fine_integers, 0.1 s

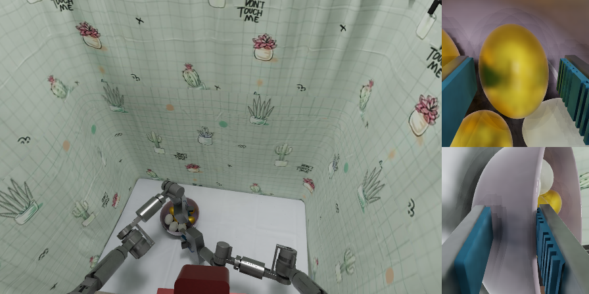R 428 171 61, 60 65 -46, 48 17 86, 25. L 516 157 47, -4 -25 -97, -97 -22 10, 49. Camera -63 -39 1223, 69 3 -72, 6 -100 1
42819,17097,6142,11748,21887,14538,2508,51620,15746,4744,22901,-17993,1883,4923

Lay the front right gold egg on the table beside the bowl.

42818,17101,6131,11738,21872,14551,1990,51622,15731,4474,22899,-17985,1921,4838
